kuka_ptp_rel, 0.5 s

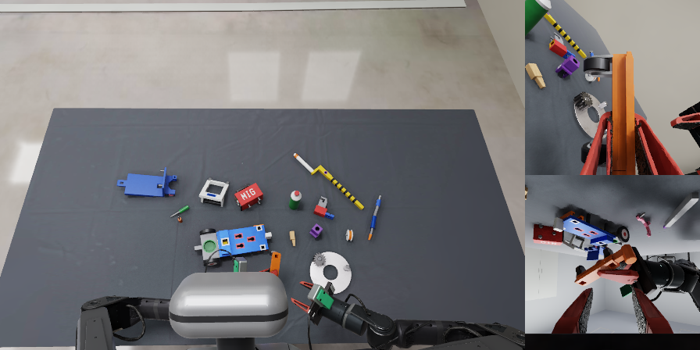R joints -13 98 -17 -109 -33 62, 209 -156 184, 49 77 -41, -84 54 0, 46. L joints 16 153 -48 126 38 -118, 272 -85 150, 47 -88 -7, -50 -33 80, 16. Camera 65 -30 1208, 45 -3 -89, -3 -100 2

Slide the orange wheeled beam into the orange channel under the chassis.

R: GRIP(44.7)
L: PTP_REL {A1 1.90, A2 2.75, A3 1.27, A4 2.07, A5 8.31, A6 -3.68}
L: GRIP(0.0)
